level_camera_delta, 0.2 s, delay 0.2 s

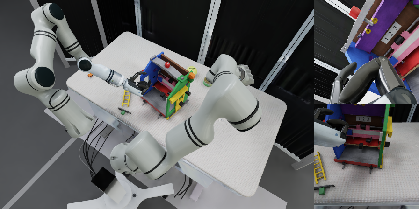R 296 657 575, -46 64 62, 87 21 44, 28, tips -16 96 110, -32 121 134, -29 87 77, -41 86 60, -60 81 54. L -46 770 672, 55 5 83, 42 85 -32, 37, tips 18 91 116, 42 121 139, 36 84 80, 48 85 63, 64 81 53. Camera 976, 0 83 55, 100 0 0

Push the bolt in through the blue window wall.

R524497491501501503507t500500499i500499500m500500500 L476510500511519522499l500500500
